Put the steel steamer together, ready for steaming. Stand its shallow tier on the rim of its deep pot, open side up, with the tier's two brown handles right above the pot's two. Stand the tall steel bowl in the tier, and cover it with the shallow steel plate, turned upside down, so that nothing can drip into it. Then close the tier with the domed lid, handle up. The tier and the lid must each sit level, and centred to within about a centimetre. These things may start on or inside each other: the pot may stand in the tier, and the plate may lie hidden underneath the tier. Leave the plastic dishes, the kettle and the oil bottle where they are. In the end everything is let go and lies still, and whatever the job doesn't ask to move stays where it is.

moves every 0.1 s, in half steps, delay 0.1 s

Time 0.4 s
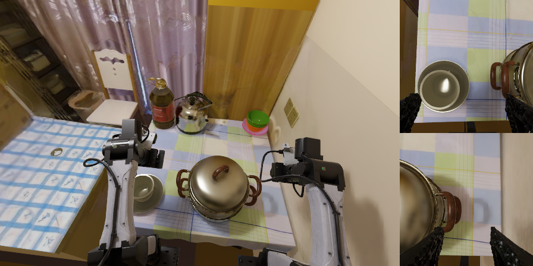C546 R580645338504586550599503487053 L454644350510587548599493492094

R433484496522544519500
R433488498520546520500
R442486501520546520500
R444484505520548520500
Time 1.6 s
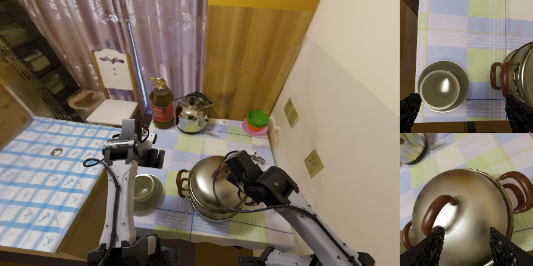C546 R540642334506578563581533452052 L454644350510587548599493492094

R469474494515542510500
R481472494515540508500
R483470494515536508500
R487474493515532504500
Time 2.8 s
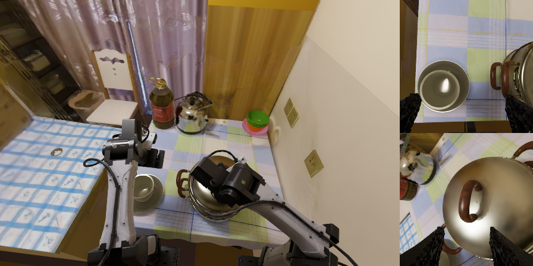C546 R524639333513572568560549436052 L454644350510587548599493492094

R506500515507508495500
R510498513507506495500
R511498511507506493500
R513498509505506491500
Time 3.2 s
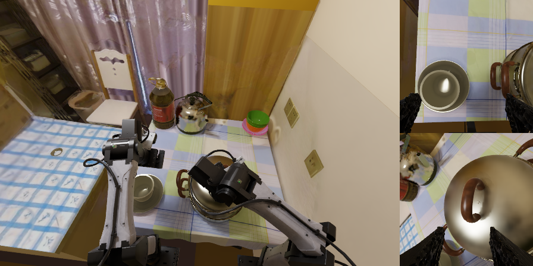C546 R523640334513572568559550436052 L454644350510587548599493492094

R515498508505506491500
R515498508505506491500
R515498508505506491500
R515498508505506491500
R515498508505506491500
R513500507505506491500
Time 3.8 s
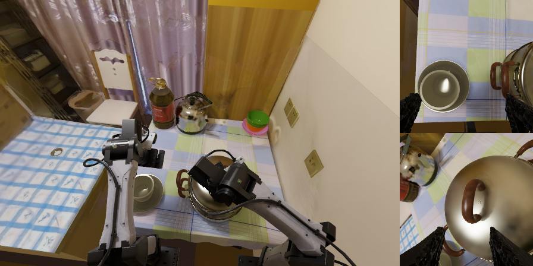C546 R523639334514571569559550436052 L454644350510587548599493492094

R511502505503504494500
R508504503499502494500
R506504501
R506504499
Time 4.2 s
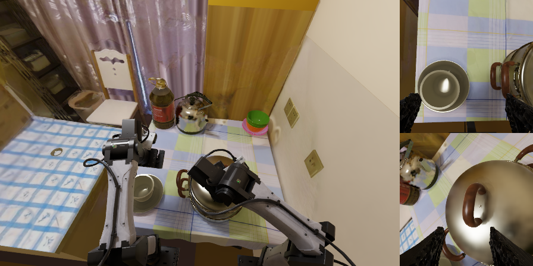C546 R524639335516570570558550436052 L454644350510587548599493492094

R504504500
R504502500
R504502500
R504502500
R504502500
R504502500
R504502500
R504500500
R504500500
R504500500
R507514511505510495500
R509530525509516491500
R515542541509516489500
R518544550509510493500
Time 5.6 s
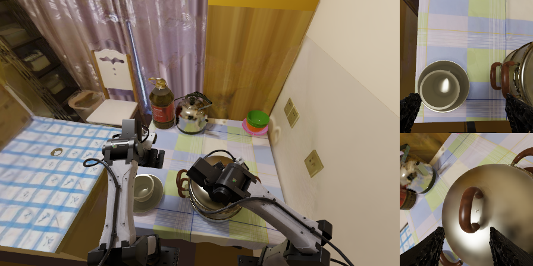C546 R526642337522568570558548434052 L454644350510587548599493492094

R514532549508504501500
R505522542507496507500
R498506532507492511500
R495502525506490513500
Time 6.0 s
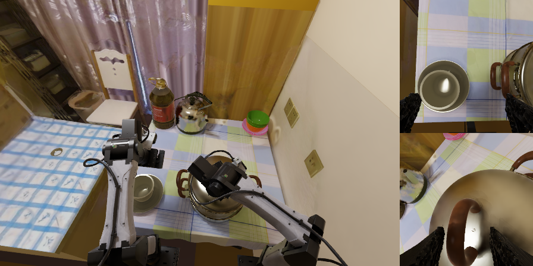C546 R529651344530567568556545431052 L454644350510587548599493492094

R491494513504490514500
R488488503501490512500
R486492502503494510460
R490496503503498506460
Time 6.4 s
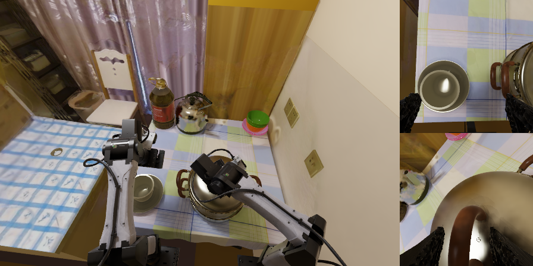C546 R529653347529566570556547432042 L454644350510587548599493492094

R490498501503498506468
R494500499500498504485
R496500498498498504486
R496500497498498502486
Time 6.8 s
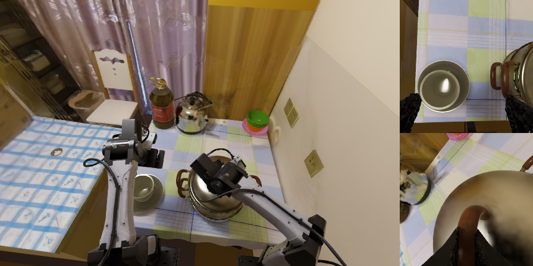C546 R529652348528565570556549433015 L454644350510587548599493492094

R496500497
R496500498
R503478496500498502490
R509458493502500500490
R511438493
R512424497506502499490
R515414506504496502490
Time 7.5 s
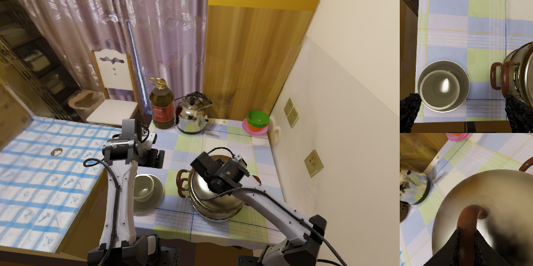C546 R529649347528566569556547432014 L454644350510587548599493492094

R520408514502490502490
R539402544507480509490
R553402570514470514490
R550416581514464512490
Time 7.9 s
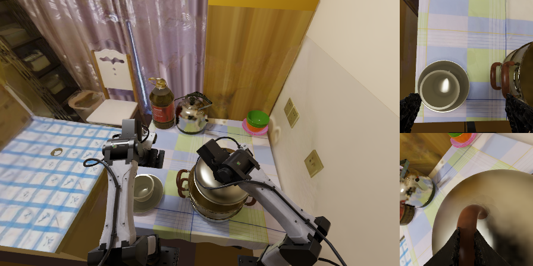C546 R535640352527567569557546432014 L454644350510587548599493492094

R534410581518460514490
R511406577520456516490
R489408558524462517490
R491414563524462515490
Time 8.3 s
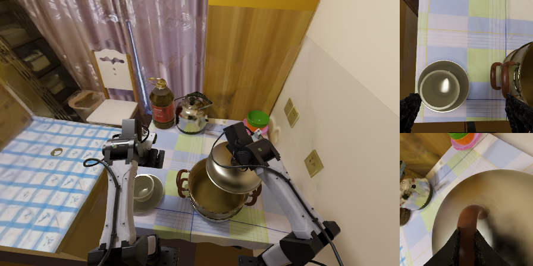C546 R547636363520571568562544435014 L454644350510587548599493492094

R498426571522460512490
R512426581522460512490
R524428584522460512490
R522432582522454512490
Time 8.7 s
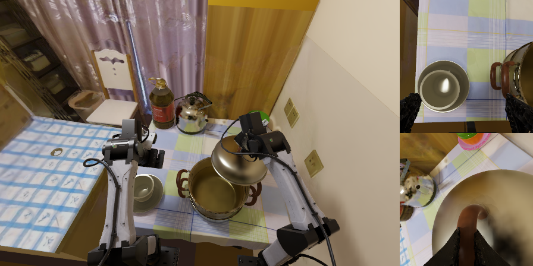C546 R554634371512573567567543440014 L454644350510587548599493492094

R515434573520454512490
R511436573525452509490
R509438573531450508490
R511436575535448510490
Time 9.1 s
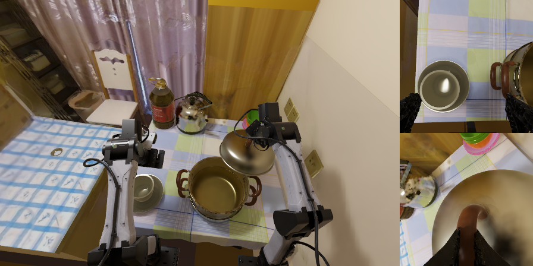C546 R564635382503575566573544447014 L454644350510587548599493492094

R496426565539456509490
R498426571543454509490
R500430570545452509490
R509434577546450511490
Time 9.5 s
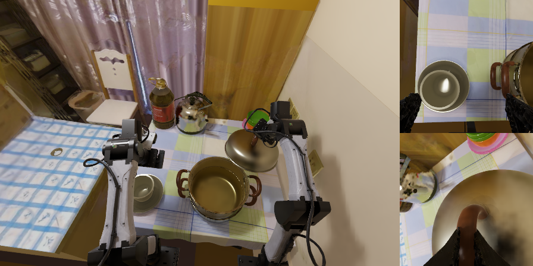C546 R571639388492576565577545456014 L454644350510587548599493492094

R522448584547448508490
R518456582547446508490
R509458575547442508490
R494464569547444506490
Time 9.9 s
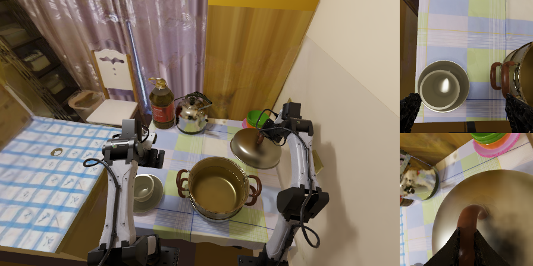C546 R581646397480574564580550467014 L454644350510587548599493492094

R485470564547448504490
R481478557545452505490
R476474549541458505490
R459486541542458501490
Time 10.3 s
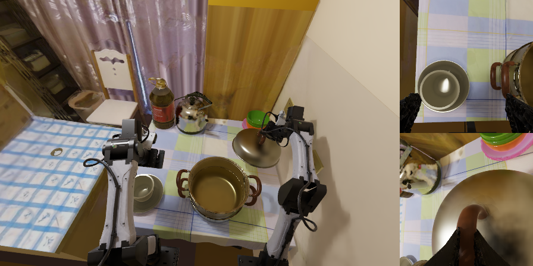C546 R585653403470571563583552481014 L454644350510587548599493492094

R442494533546456497490
R435502530546458497490
R437476530550462496490
R436438538560464495490
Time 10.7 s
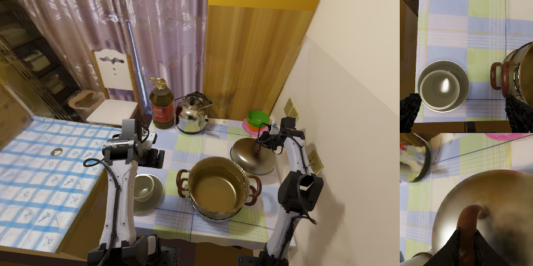C546 R584675404464575556585551487014 L454644350510587548599493492094

R441428543562466497490
R446436541558470499490
R452422538553474502490
R458432537549476504490
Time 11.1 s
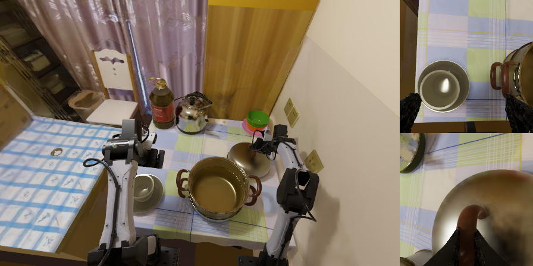C546 R581686405462574556587549494014 L454644350510587548599493492094

R460442539547478504490
R460446535543478507490
R459450531537480508490
R461458525529482509490
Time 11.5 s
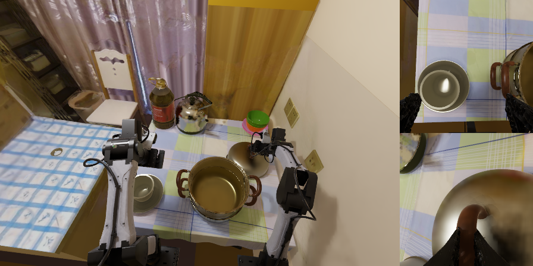C546 R580690407463570560588547500014 L454644350510587548599493492094

R460470521525482509490
R460480519523482509490
R460478517521482510490
R461480513517484510490
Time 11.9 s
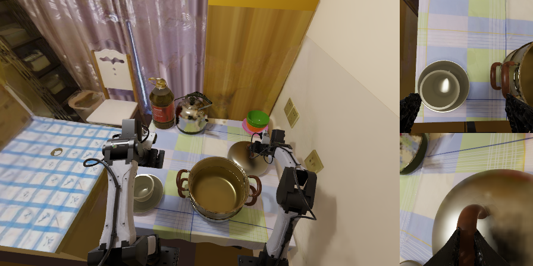C546 R580691408463568563589546502014 L454644350510587548599493492094

R463482510513484510490
R463490506509486511490
R464498504507486511490
R464498504507486511490
R468500504505488511490
R474502503505490509490
R480504502503494510490
R486506502501496510490
R486506502501496510490
R484506502501496510490
R482506500501496510490
R482506502501496510490
R482506502501496510490
R482506500501496510490
R482506502501496510490
R482506502501496510490
R482506502501496510490
R482506502501496510490
R482506502501496510490
R482506500501496510490
R482506500501496510490
R484506500501494508490
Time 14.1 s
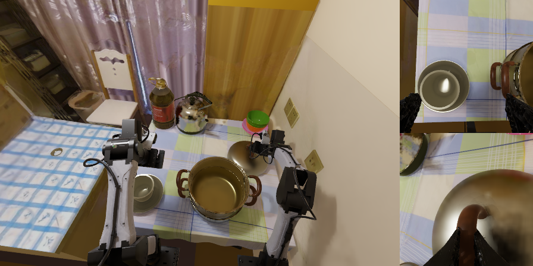C546 R580691409463567564588547502014 L454644350510587548599493492094

R484506498501494508490
R484506498501494508490
R482506498501492508529
R483506496499492506529
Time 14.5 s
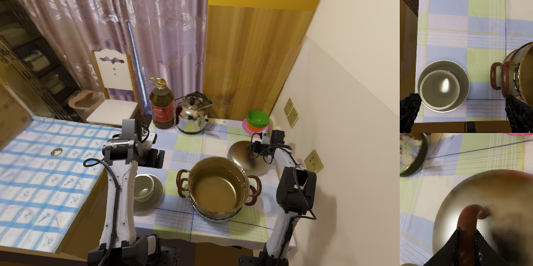C546 R580691409463567564588547502017 L454644350510587548599493492094

R491484477498492504522 L506502497504498502460
R503450461500492500500 L511506493508496503460
R508432453502492498500 L513508490512496503471
R517406440508492497500 L516502486517494504490
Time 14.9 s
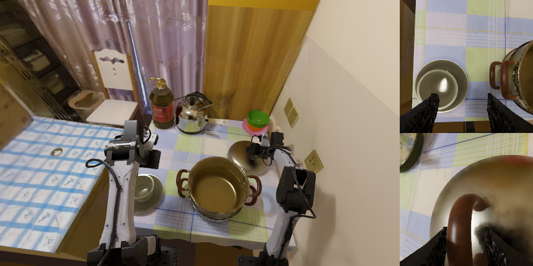C546 R580695406461570560587550498041 L456647349511587547599492492053

R520384433513492494500 L514498484519492504495
R513388440515490494500 L513496488517494504500
R504398435515492488500 L511500491516492502500
R497414422512492482500 L513504490516492502500
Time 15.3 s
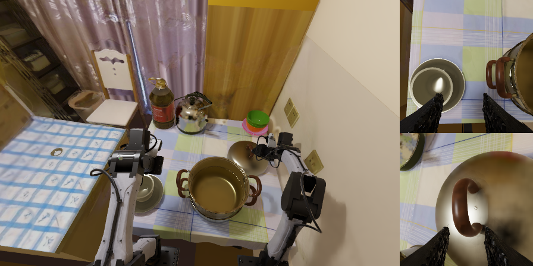C546 R585687398463570561587549497041 L460648346510585552599494491046

R495422408510496479500 L519510488518492500500
R497418410513498474500 L519506488520492500500
R500414411515500472500 L517504490522490497500
R500420413515500472500 L515502494522490497500
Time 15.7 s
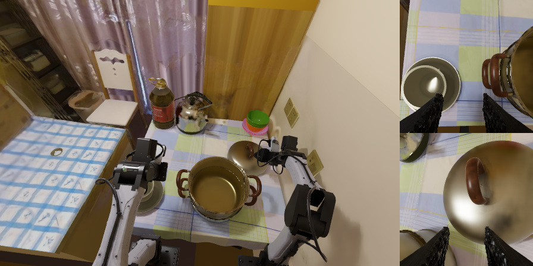C546 R583680385467572561590544497041 L464652342510583555599494491046

R503436437511498477500 L508498499518490498500
R496444436511498475500 L508498503520490498500
R491448429511498471500 L510500503522492495500
R483446411510498469500 L518506498521492493500
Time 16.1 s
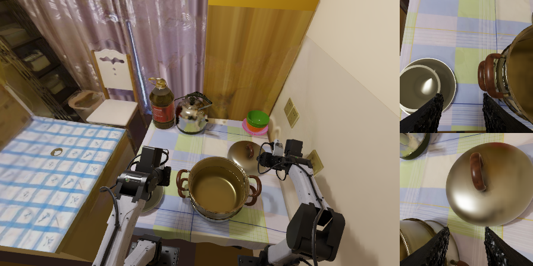C546 R583674374474573564593537496041 L467655340511579560599493492046

R488442433513496472500 L510496501520492496500
R488444433514498468500 L513494505522492495500
R491458425512500464500 L515498504522492495500
R487464409510502463500 L520506500522492497500
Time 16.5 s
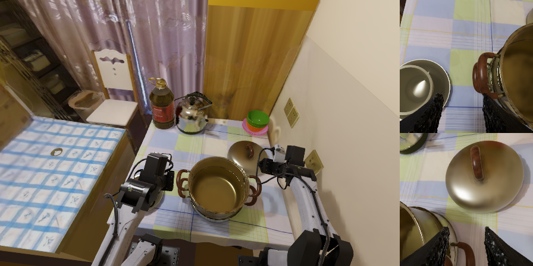C546 R581670363483573566596527495041 L471657339513576564599491491046

R494458432512500468500 L510496503520490498500
R498458432511504473500 L509496505520488498500
R497470426509506475500 L511498507522488497500
R491474406507508475500 L518506500522490499500
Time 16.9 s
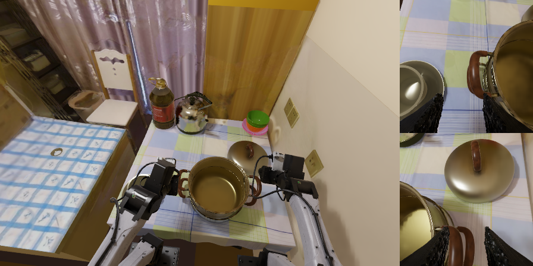C546 R578666353492572569598517494041 L475660337513573568599491490046

R495470428508508479500 L510498503520490498500
R499468428508508481500 L501496512518486498500
R502478429506510481500 L498498518518486496500
R499484422506508481500 L500504518516488498500
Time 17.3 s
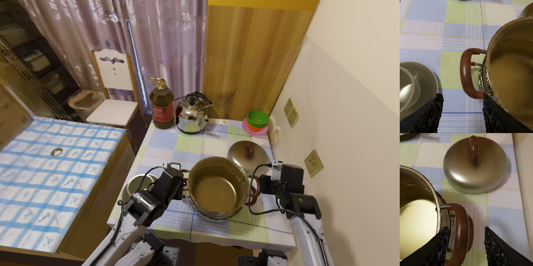C546 R575664342499571571599509492041 L479663336513570571599492489046

R499478428506508483500 L502502516514492496500
R508480449506508485500 L500492514514492496500
R510492465506508485500 L500496516514492496500
R509502475509508487500 L502504516512494499500
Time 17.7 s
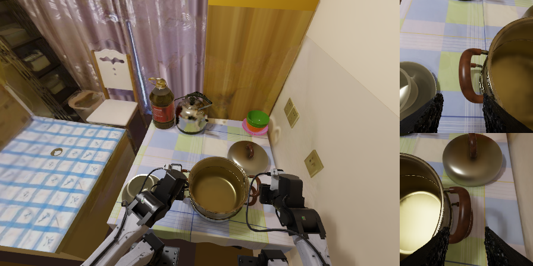C546 R573664333504570572599504490041 L480666338512568572599492491046

R506500479512506486500 L504510516512494499500
R508488485517506488500 L504506516512494499500
R509478493519506490500 L502498516512494499500
R510470501519506492500 L500492514512494499500
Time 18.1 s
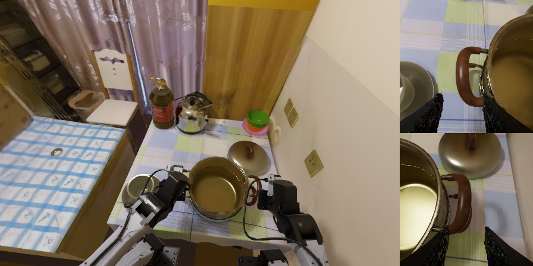C546 R573669330508571570599500489041 L481670339511568573599493491046

R511466505517504492500 L497490512510494499500
R505464509517500494500 L495492509508496499500
R502468514516498498500 L493492505504496502500
R496468517516496500500 L492492503
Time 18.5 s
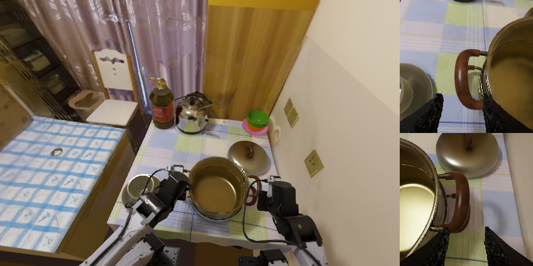C546 R573669329509570571599499488041 L481669339512567574599493491046

R494468517516494500500 L492492501502498502500
R494468515516494500500 L492492501
R495470513514494498500 L494492501
R495472509514494498500 L494492501
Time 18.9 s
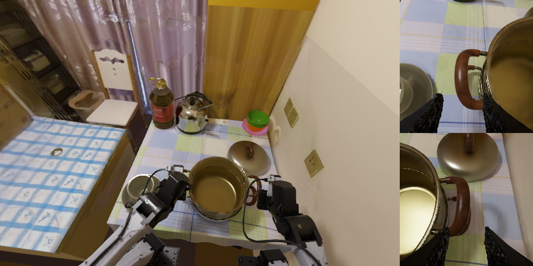C546 R573668330509569572599500488041 L481669339512567574599493491046

R497474508512494499500 L494492501
R497472508512494499500 L494492501
R497472508512494499500 L494494501
R497472506514496498500 L494492501
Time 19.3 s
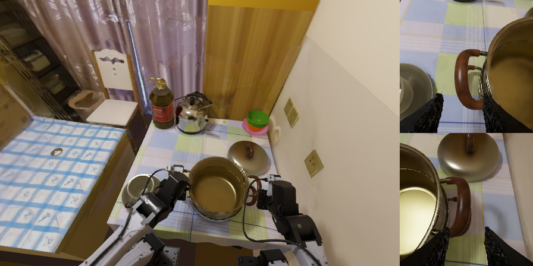C546 R573668331509569572599500488041 L481669339512567574599493491046

R497472506514496498500 L494492501
R497472506514496498500 L494494501
R497470506514496498500 L494492501
R499470506514496498500 L494492501
R499470506514496498500 L494492501
R497470506514496498500 L494492501
R499470524518494496500 L496502515504500502500
R501470542519492494500 L495510529504502500500
R503486558519492494500 L499526544
R504498564518492496500 L512540553504508498500
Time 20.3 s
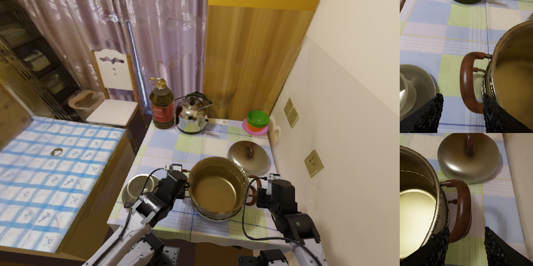C546 R573669333509568573599500488041 L479670341509566575600493494046

R500492550518492496500 L521532542504510498500
R497486547520490496500 L525528541504510498500
R497480545522490495500 L523520540505510495500
R499482540520492496500 L516520536507508495500
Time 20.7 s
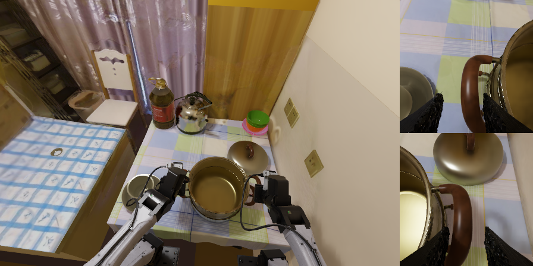C546 R573676339509570571599500488041 L479676347509567573600494493046

R499482538520492496500 L516522532505508495500
R498480534520492496500 L517518528506508497500
R500478530520492496500 L515514526506506497500
R499472526518492496500 L515512520504506498500
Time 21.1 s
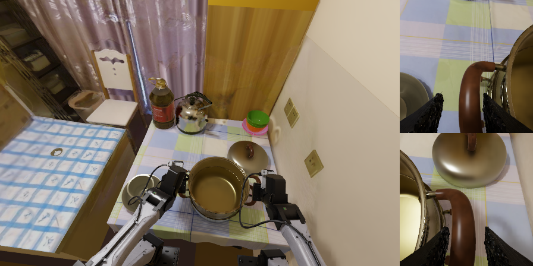C546 R574679343508569572599500488041 L480679351509567574600494493046

R499470524517492494500 L512512517504506498500
R499470522515492494500 L512512515504506498500
R500476514512496497500 L507510509502504498500
R499480508508498499500 L504506503
